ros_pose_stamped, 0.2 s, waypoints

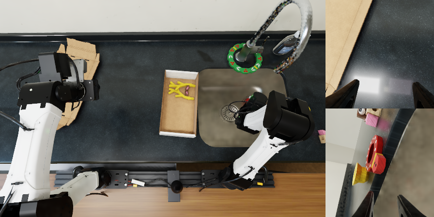R 261 -527 8, -4 -98 -20, -34 20 -92, 26. L 326 273 192, 42 0 -91, 0 -100 0, 61. Camera 90 1 780, 26 1 -96, 0 -100 -1
right_pose: {position: {x: 0.2613, y: -0.5270, z: 0.0082}, orientation: {x: 0.120, y: -0.766, z: 0.619, w: 0.125}}
right_gripper: {position: 0.0261}
left_pose: {position: {x: 0.3262, y: 0.2726, z: 0.1921}, orientation: {x: -0.976, y: 0.000, z: -0.217, w: 0.001}}
left_gripper: {position: 0.0612}

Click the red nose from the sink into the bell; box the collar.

right_pose: {position: {x: 0.2767, y: -0.5278, z: -0.0099}, orientation: {x: 0.248, y: -0.762, z: 0.580, w: 0.148}}
right_gripper: {position: 0.0264}
left_pose: {position: {x: 0.3260, y: 0.2727, z: 0.1920}, orientation: {x: -0.976, y: 0.000, z: -0.216, w: 0.001}}
left_gripper: {position: 0.0606}
